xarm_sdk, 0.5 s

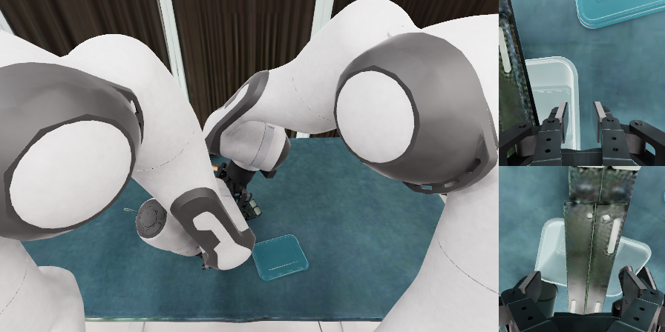R 430 56 118, -16 40 -90, -88 -46 -5, 76. L 329 82 49, 35 -24 -90, -93 -15 -33, 24. Camera -81 -11 752, 72 0 -69, -1 -100 -1
right.set_servo_cartesian([429.9, 56.4, 118.1, -177.0, 25.1, -61.1])
right.set_gripper_position(756)
left.set_servo_cartesian([328.9, 82.2, 49.2, -160.2, -16.1, -86.7])
left.set_gripper_position(241)

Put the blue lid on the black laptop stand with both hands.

right.set_servo_cartesian([397.2, -30.4, 130.8, -172.8, 16.4, -33.8])
right.set_gripper_position(496)
left.set_servo_cartesian([314.5, 65.8, 100.5, -159.0, -17.2, -101.0])
left.set_gripper_position(268)
